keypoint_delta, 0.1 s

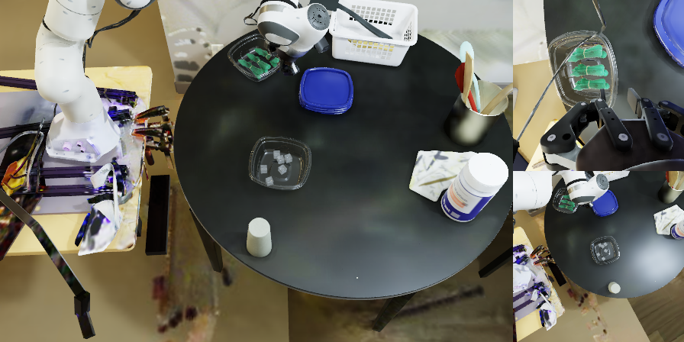R 56 1138 1082, -28 89 37, 52 46 -72, 40. Camera 1241, 0 86 51, 100 1 0

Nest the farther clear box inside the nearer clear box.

R488535512504500505506503496
